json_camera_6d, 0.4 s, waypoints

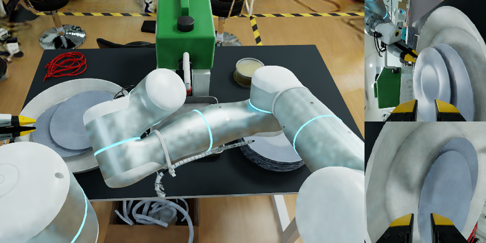R -215 11 993, -50 29 81, -79 -54 -29, 24. L -469 11 955, 86 -10 49, -27 73 63, 23. Camera 845, 1 -63 -78
{"right": {"position": [-0.215, 0.011, 0.993], "rotation": [-0.353, 0.789, -0.503, -0.791, -0.539, -0.291], "gripper": 0.024}, "left": {"position": [-0.469, 0.011, 0.955], "rotation": [0.427, 0.675, -0.602, -0.271, 0.731, 0.626], "gripper": 0.023}}

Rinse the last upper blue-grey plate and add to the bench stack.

{"right": {"position": [-0.221, 0.015, 0.998], "rotation": [-0.350, 0.788, -0.506, -0.790, -0.539, -0.294], "gripper": 0.024}, "left": {"position": [-0.469, 0.012, 0.955], "rotation": [0.427, 0.671, -0.607, -0.278, 0.736, 0.618], "gripper": 0.024}}
